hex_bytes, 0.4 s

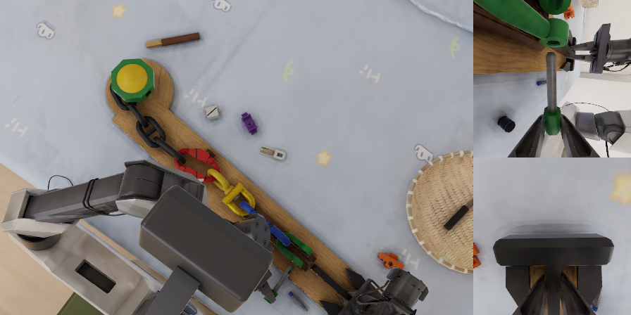R 241 1159 -92, -20 96 18, -66 0 -75, 14. L 68 1132 -86, 55 48 -68, 42 -86 -28, 20. Camera 1190, 0 98 18, 100 0 0

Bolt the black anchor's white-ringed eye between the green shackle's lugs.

7A17F16EB7FD7F9801FFF800800800800800800FFF
